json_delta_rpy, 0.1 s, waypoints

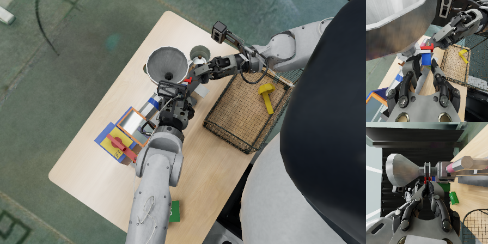R 354 -182 289, 70 71 -3, -2 -2 -100, 5. L 357 -107 289, 29 -83 -47, -94 -34 0, 23. Camera 220 101 1107, 11 -17 -98, -84 -54 0

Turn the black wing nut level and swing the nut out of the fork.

{"right": {"position": {"x": -10.7, "y": 1.4, "z": -0.2}, "rotation": {"roll": 0.7, "pitch": 0.6, "yaw": -5.6}, "grip": 0.00}, "left": {"rotation": {"roll": 0.2, "pitch": 0.0, "yaw": 0.0}, "grip": 0.00}}
